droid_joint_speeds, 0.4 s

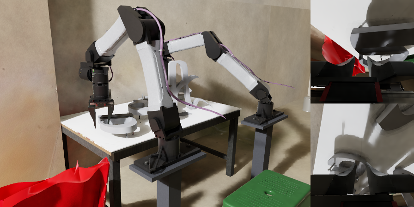R joints 21 142 128 -71 15 77, 461 -122 30, 16 -21 -96, -83 -56 -2, 32. L joints 4 106 73 -57 -1 37, 299 336 42, -1 2 -100, -55 -83 -1, 41. Camera -538 835 378, 71 -65 -26, -67 -74 0

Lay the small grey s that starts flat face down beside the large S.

[0.00, 0.01, 0.02, -0.01, 0.00, 0.00, 1.00, 0.00, 0.00, 0.00, 0.00, 0.00, 0.00, 0.59]
